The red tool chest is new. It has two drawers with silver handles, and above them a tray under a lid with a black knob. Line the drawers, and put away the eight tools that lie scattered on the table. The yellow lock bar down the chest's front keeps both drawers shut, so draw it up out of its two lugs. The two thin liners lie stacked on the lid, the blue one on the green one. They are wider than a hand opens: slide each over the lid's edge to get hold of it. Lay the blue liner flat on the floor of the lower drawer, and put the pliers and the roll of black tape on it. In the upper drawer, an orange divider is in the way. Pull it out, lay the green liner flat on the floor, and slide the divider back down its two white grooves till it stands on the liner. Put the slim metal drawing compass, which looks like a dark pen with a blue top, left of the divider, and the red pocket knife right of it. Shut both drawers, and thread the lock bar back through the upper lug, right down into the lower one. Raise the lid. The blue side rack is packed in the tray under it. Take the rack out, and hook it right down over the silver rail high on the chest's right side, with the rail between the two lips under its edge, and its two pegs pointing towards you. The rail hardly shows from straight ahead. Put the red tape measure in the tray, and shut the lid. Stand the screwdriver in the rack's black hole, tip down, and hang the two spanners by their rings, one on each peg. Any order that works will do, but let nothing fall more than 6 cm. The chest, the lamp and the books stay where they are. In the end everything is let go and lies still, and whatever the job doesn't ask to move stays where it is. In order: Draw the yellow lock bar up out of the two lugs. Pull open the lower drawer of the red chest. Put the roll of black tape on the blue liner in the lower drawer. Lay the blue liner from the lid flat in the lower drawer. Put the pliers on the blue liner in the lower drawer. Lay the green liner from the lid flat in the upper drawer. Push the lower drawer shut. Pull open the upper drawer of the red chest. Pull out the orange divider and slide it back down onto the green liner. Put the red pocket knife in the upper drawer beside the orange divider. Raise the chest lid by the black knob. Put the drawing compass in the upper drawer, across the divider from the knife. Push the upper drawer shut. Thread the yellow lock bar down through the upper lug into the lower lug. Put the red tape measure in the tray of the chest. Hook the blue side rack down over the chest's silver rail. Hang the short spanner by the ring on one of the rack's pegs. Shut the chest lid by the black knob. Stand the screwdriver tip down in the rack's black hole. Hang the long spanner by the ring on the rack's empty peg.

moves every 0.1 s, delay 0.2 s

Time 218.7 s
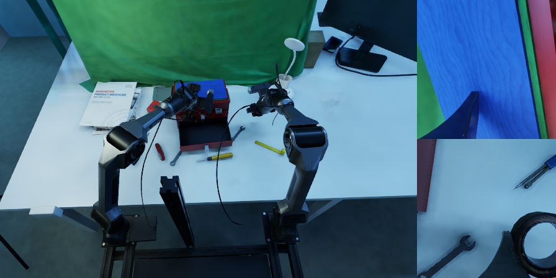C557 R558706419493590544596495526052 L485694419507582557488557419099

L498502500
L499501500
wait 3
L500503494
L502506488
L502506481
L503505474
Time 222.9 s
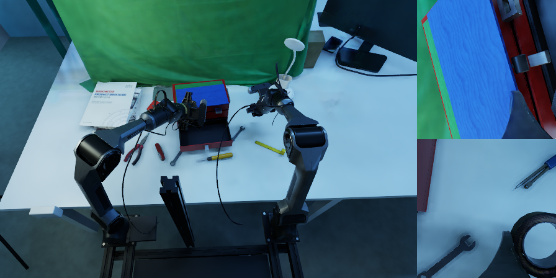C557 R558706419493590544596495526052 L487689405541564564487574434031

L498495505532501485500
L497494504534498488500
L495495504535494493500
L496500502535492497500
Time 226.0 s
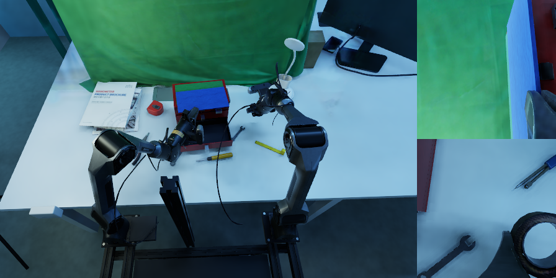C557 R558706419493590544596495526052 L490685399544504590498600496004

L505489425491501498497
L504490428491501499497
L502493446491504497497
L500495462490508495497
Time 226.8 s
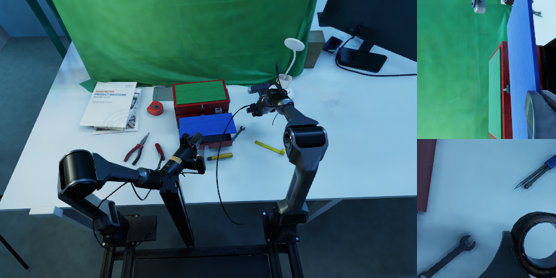C557 R558706419493590544596495526052 L491686374548523585505596471004

L501540522487498501497
L502532514493500500497
L503517506
L503505502
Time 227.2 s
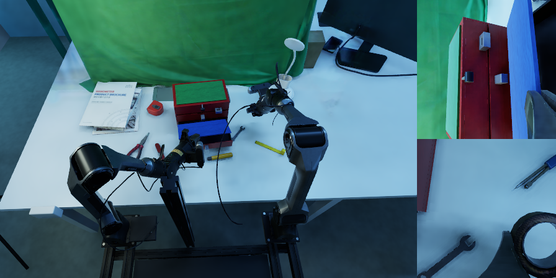C557 R558706419493590544596495526052 L490700381544538581504590456004

L503497501
L502496501
L502496501
L502496500
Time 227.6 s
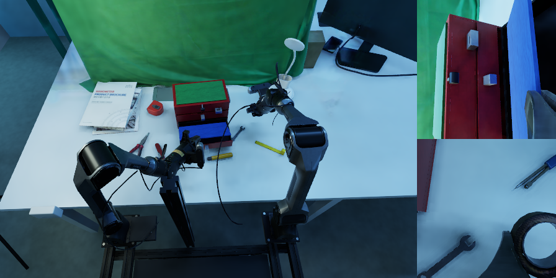C557 R558706419493590544596495526052 L490701381545538581504589455004

L502497500
L501498500
hold
hold
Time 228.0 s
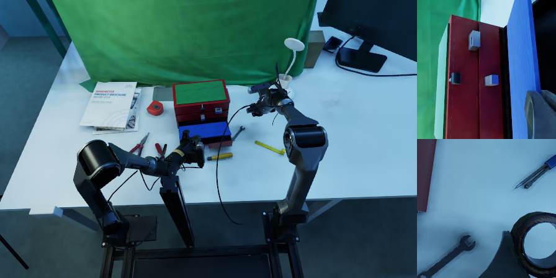C557 R558706419493590544596495526052 L490701381546537581505590456004

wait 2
L502502502
L503504503
L503508505501501499497
L501510506
L500514507
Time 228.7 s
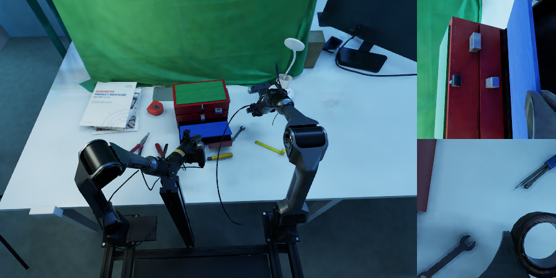C557 R558706419493590544596495526052 L492702382547536581505590457004

L499516508
L499519508
L498522507
L497523506498500502497
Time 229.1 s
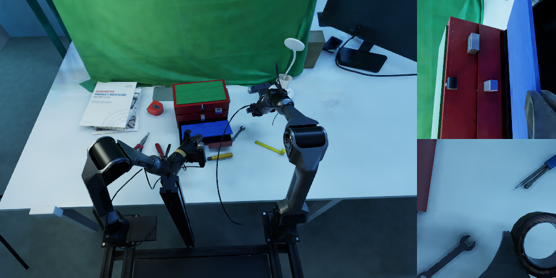C557 R558706419493590544596495526052 L492704385548532582508591460004

L496524504497500503497
L495522501496500504497
L495520498495500505497
L495520497494501505514
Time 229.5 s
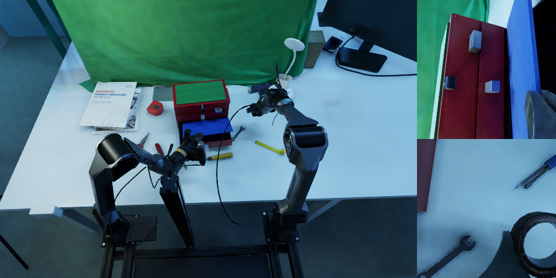C557 R558706419493590544596495526052 L492706388548529583510592462004

L495520496494501505513
L496518496495500505508
L496512497496500503500
L497508497498500502500
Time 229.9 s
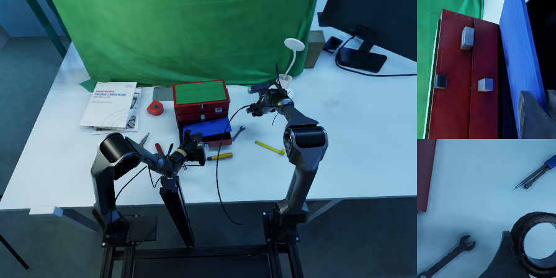C557 R558706419493590544596495526052 L492709388548533582507591459015

L498505498
L497504499494499501500
L497505500490499501500
L498506501481499500500
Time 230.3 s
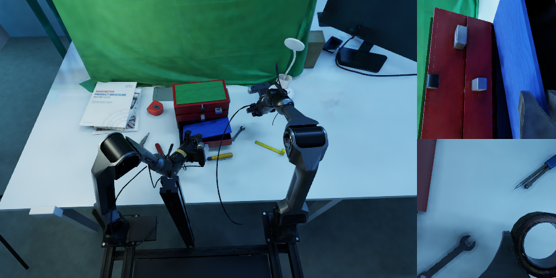C557 R558706419493590544596495526052 L492710387548536580506590457015

L498507502473498500500
L498505498471498499500
L499502493471499498500
L500494487478500497500
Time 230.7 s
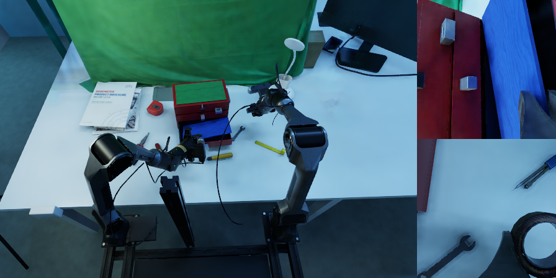C557 R558706419493590544596495526052 L491711388547553571506578438015

L502486482485502496500
L503480482492502496500
L504478484496502496500
L504482490499502497500
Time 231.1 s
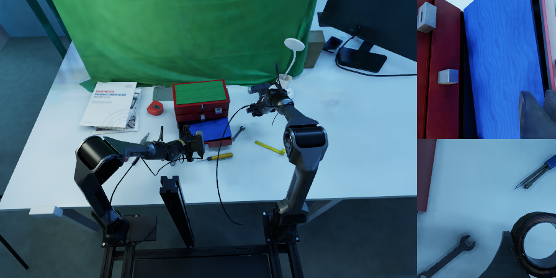C557 R558706419493590544596495526052 L491710383548565559509563423015

L504488494
L503493496
L503494497
L503494497
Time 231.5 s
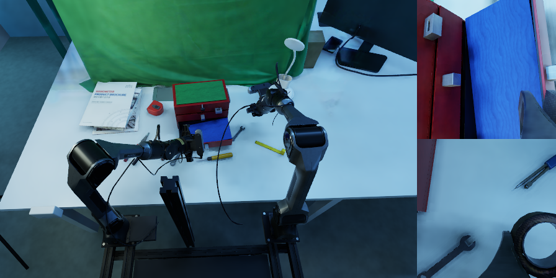C557 R558706419493590544596495526052 L491707382550565558509562422015

L502494497
L502495498
L501497499
hold
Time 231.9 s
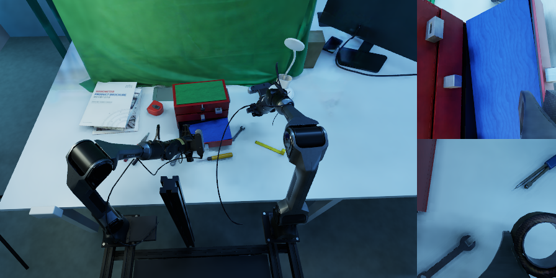C557 R558706419493590544596495526052 L492706381551564558510562422015

hold
hold
L501500503498501502485
L503501506495502504485
L509500515494506509500
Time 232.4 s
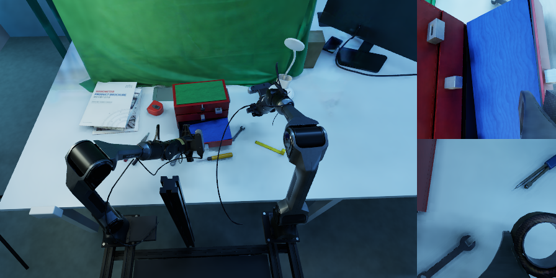C557 R558706419493590544596495526052 L492706381551565557509562422003

L513500523492509512500
L515503526493509518500
L513505525494509522500
L511506525497507524500
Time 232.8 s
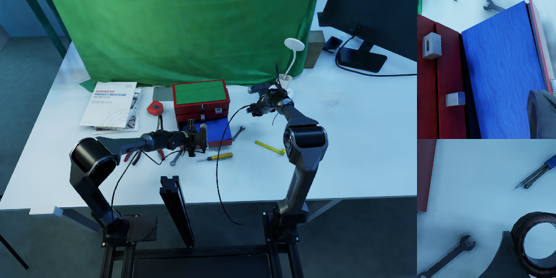C557 R558706419493590544596495526052 L497704386549574546495556417000

L512506522499505524500
L511506520501502524500
L510506519503501524500
L507508516504499520500
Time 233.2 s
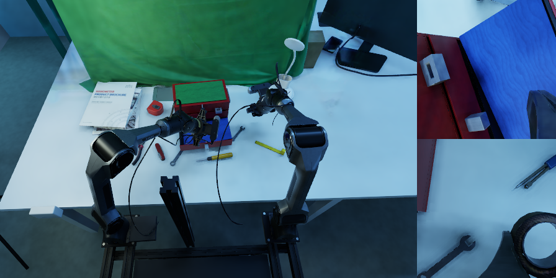C557 R558706419493590544596495526052 L501705395528586542473549417000

L505510512503499516500
L502517509502498509500
L500522507501499504500
L500523505
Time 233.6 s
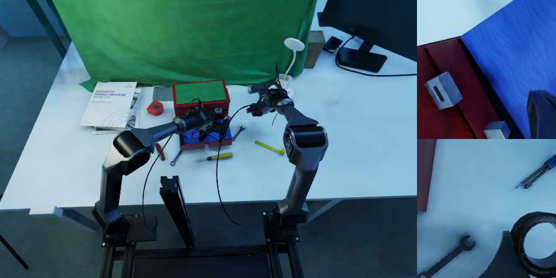C557 R558706419493590544596495526052 L503708398514588545465546419000

L502523503
L501522503
L500521503
L500515502
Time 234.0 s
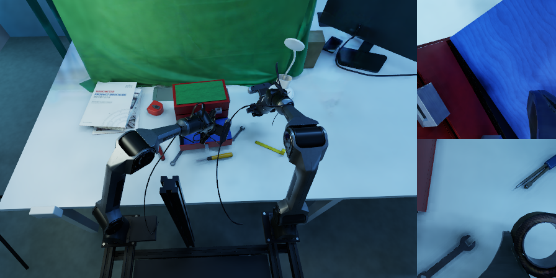C557 R558706419493590544596495526052 L503714398513588545465547419000

L500510503
L499507503
L499507503
L498507497
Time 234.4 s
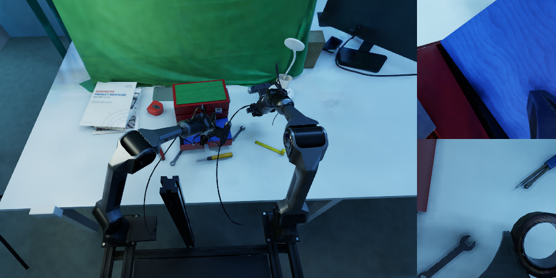C557 R558706419493590544596495526052 L503715398513588545465547419000

L497508492
L491508492
L485508492
L482509493
L481509496
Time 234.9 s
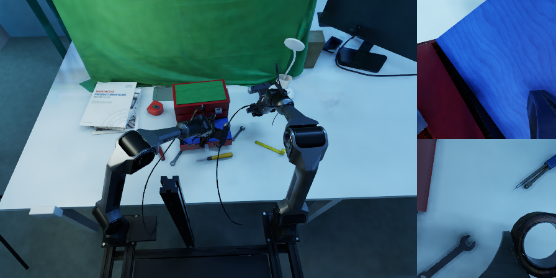C557 R558706419493590544596495526052 L502716396514588546465548419000

L485508498
L489507499498499502500
L492498499498499502500
L493489499498499502500
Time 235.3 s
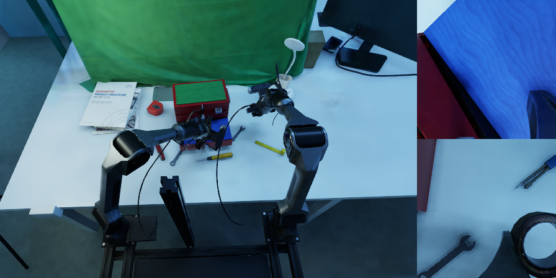C557 R558706419493590544596495526052 L499717395515587546465548420000

L493482499
L496475501
L499479503
L500486503
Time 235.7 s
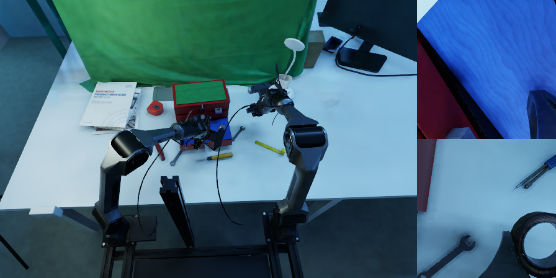C557 R558706419493590544596495526052 L497714394512589544464545419000

L500492502
L500494502
L500494502
L500495502
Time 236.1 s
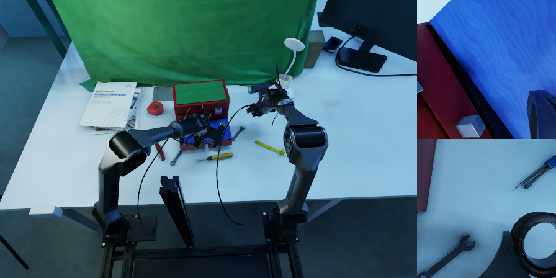C557 R558706419493590544596495526052 L497711394512589544464546419000

L500496502
L499498502
hold
hold
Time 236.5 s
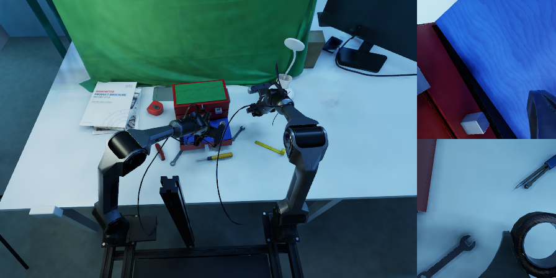C557 R558706419493590544596495526052 L497710395513589544465546419000

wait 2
L503500501499495499519
L506499502497491497519
L512500504497482492512
L517504503496475488500
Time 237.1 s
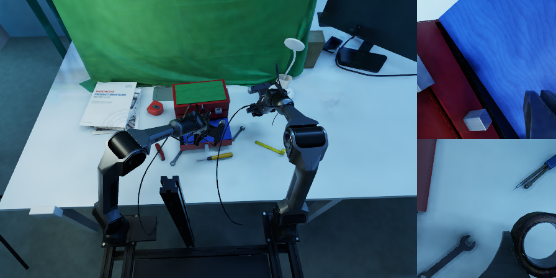C557 R558706419493590544596495526052 L498708397513588545472547416018

L521507502496470484500
L523507502497469483500
L523505504498468482500
L522505505498468481500
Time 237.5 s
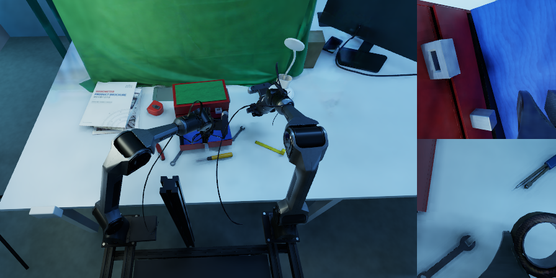C557 R558706419493590544596495526052 L504708399513587547510546412018

L522504505498468480500
L522504505498468480500
L523504504498469480500
L523505504498469479500
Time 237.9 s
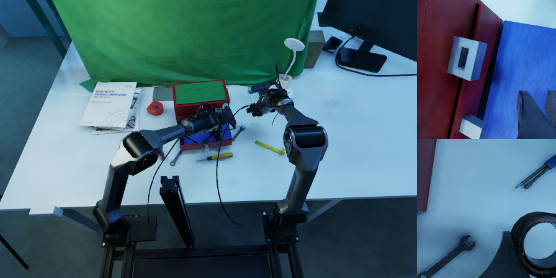C557 R558706419493590544596495526052 L510707401514584552551539423018

L522505504497470479500
L522505504497470478500
L521505504497471478500
L521505503498471478500
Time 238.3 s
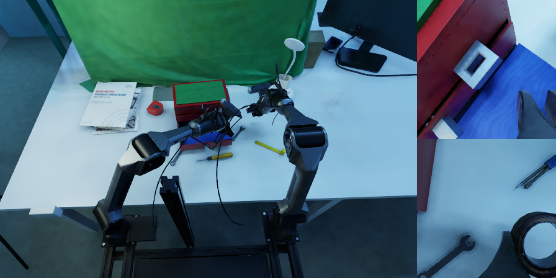C557 R558706419493590544596495526052 L515707404515582556579523444018

L517507502498476483500
L513508500498481486500
L509512500499489493500
L508515500499494497500
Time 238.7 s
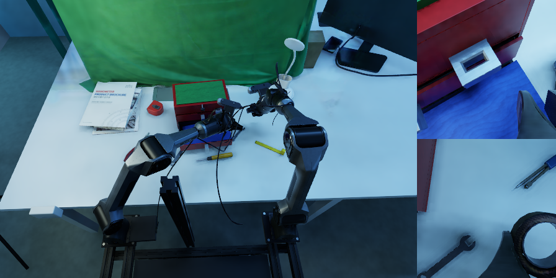C557 R558706419493590544596495526052 L520707405516579559595503470018

L507517499
L505518498
L504514498
L505510498
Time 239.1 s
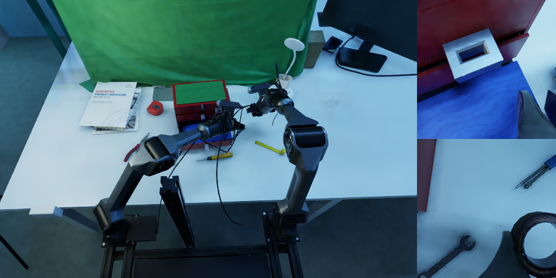C557 R558706419493590544596495526052 L521710406515579559597500476018

L505509497
L505508497
L505507497
L505508497
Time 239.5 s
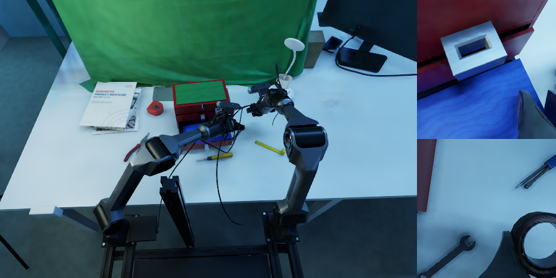C557 R558706419493590544596495526052 L521711406514579559597500477018

L504507497
L502505498
L501503499
L500502499
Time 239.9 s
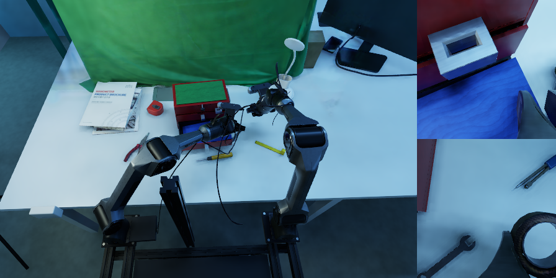C557 R558706419493590544596495526052 L522712406515579560597500476018

hold
hold
hold
hold
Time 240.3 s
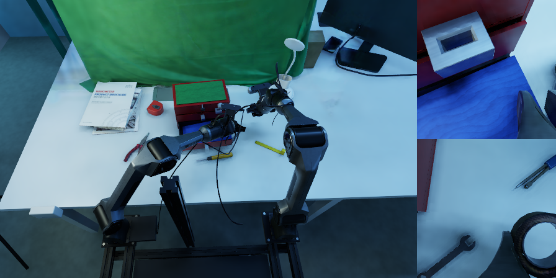C557 R558706419493590544596495526052 L522713405515579560597500475018

L499502500
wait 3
L500507500
L500507500
L500506500
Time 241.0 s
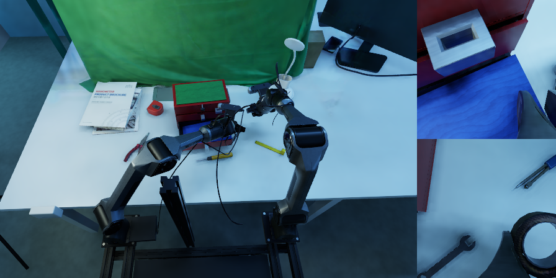C557 R558706419493590544596495526052 L522713406515579560597501475018

L500506499
L500506499
L500506499
L501506496
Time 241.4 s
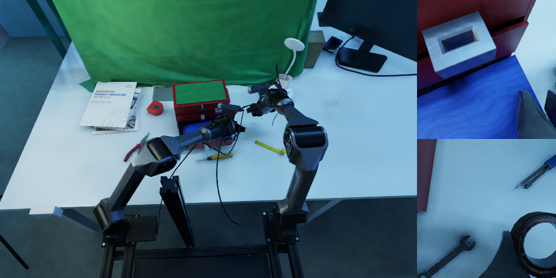C557 R558706419493590544596495526052 L522713406515578561597501475018

L502505493
L498505493
L495505492
L493505492
L490505493
L490505495
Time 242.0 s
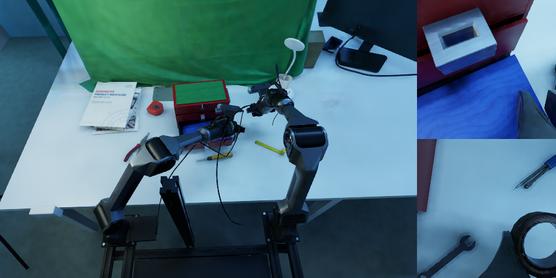C557 R558706419493590544596495526052 L522713405517577561597499474018

L488505496
L487505497498498502500
L488504498499498502500
L489504499499498502500
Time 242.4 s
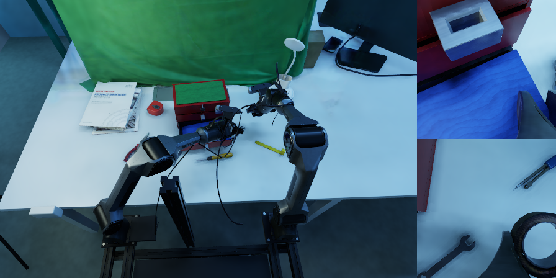C557 R558706419493590544596495526052 L521713403518578561596499473018

L490504500499498502500
L491504501498498503500
L491504501498498503500
L491504501498498503500
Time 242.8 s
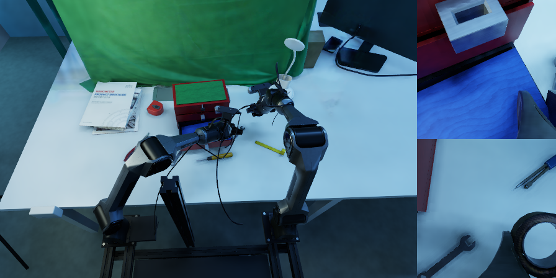C557 R558706419493590544596495526052 L520714403518577561596498473018

L492503501499498502500
L500500500500500500500
L500500500
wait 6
L497501500
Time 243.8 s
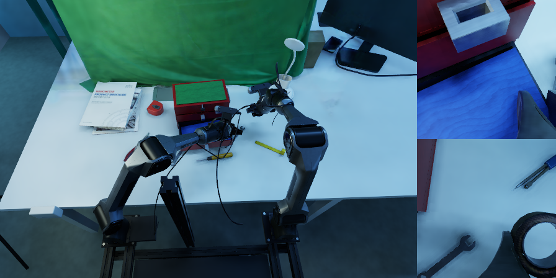C557 R558706419493590544596495526052 L520714403518577561596499473018

L495500501
L493500500
L492500500
L494497501
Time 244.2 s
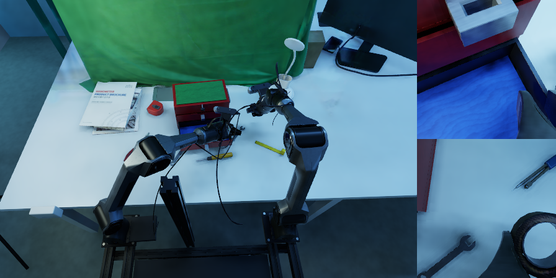C557 R558706419493590544596495526052 L517717402516579559597500474018

L498489504503501497500
L501485504504501496500
L504485505504501496500
L506485505504501496500
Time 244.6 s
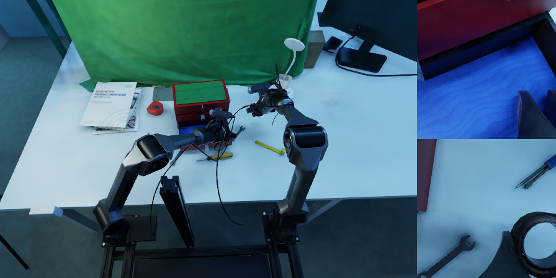C557 R558706419493590544596495526052 L513719401513581557597502475018

L508486505504502496500
L509488504504502496500
L509489505504502496500
L500500500500500500500
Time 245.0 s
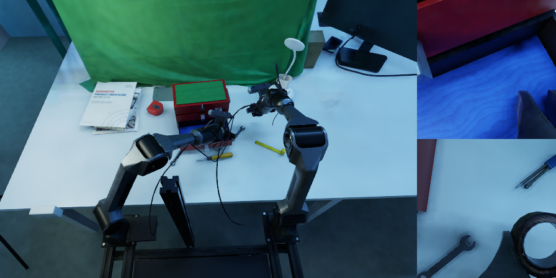C557 R558706419493590544596495526052 L512720401513581558597502475018

hold
L501498501
L504495502
L505494502
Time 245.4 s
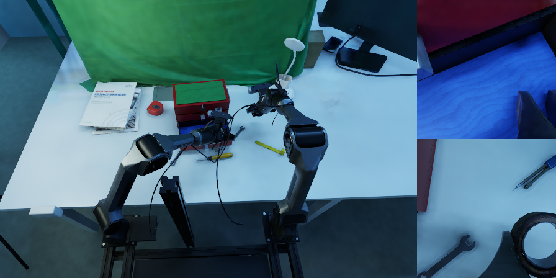C557 R558706419493590544596495526052 L511721401512581557597502476018

L505494502
L505494502
L505494502
L504495502
L504495502
L503496502
L502497501
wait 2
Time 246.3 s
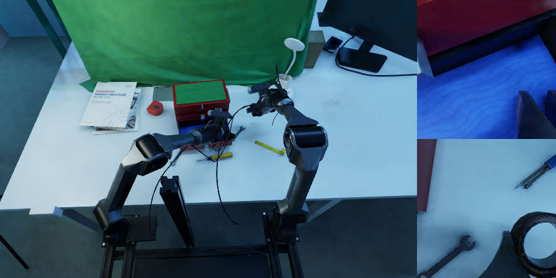C557 R558706419493590544596495526052 L512720401513581558597502476018

hold
L502500495
L503500490
L503500487
L502501485
L500500489
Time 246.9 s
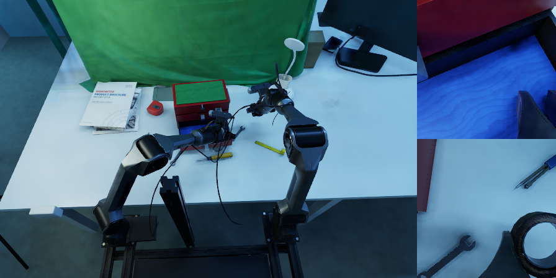C557 R558706419493590544596495526052 L513720400513580558597502475018

L499500492
L497490493
L496479493
L495471493
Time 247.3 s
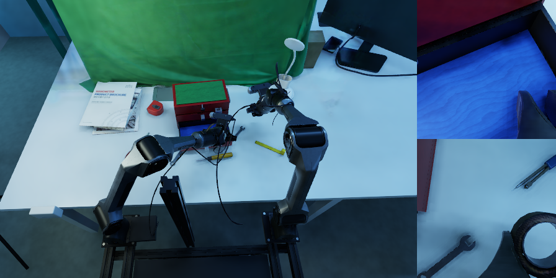C557 R558706419493590544596495526052 L514719398514580559597502475018

L495467494
L498476496
L500485497
L501493497
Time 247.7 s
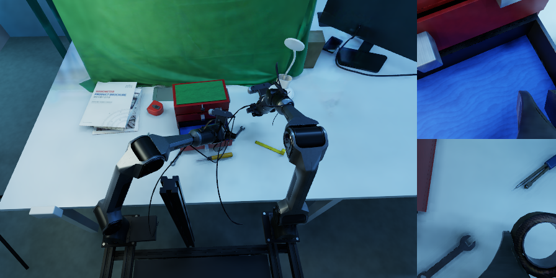C557 R558706419493590544596495526052 L512711397512580558597503475018

L502495497
L501495498
L501495498
L501495498
L501497499
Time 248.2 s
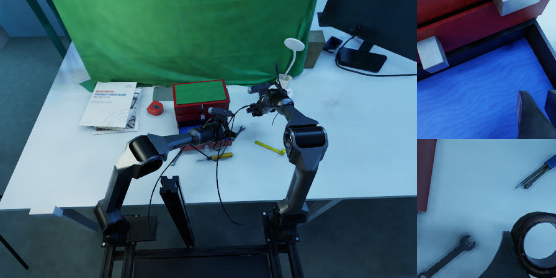C557 R558706419493590544596495526052 L512710397512580558597503476018

hold
hold
hold
R493499492500498500490 L488500499499500500539
